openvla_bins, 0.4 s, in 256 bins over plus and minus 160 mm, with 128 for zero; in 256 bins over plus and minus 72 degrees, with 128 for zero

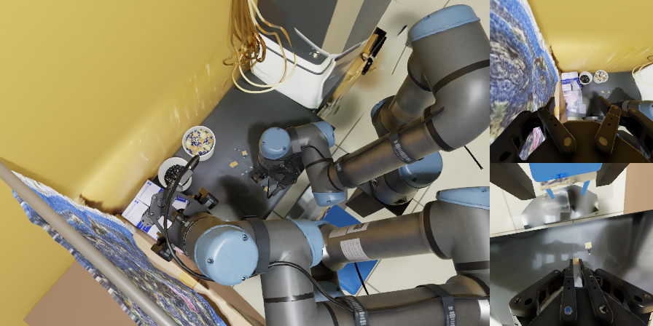R 74 32 1260, 0 28 96, -72 66 -19, 13. L -140 110 785, -39 -4 92, 62 -75 23, 88. Camera 1255, 0 -28 -96

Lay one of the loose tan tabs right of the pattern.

137 134 129 128 125 119 37 128 128 128 128 128 128 255
